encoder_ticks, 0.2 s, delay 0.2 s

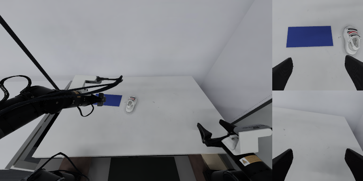R joints 4 -1 2 0 21 -6, 173 -287 135, 95 5 -30, 8 -99 10, 88. L joints -17 64 -42 5 31 -15, 292 222 170, 64 -12 -76, -13 -99 5, 88. Camera -1 25 514, 71 0 -70, -1 -100 -1
2090,2041,2067,2050,2288,1976,88,1856,2779,1574,2100,2401,1876,88

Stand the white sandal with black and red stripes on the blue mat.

2090,2041,2067,2050,2288,1976,88,1800,2998,1350,2055,2543,1868,88
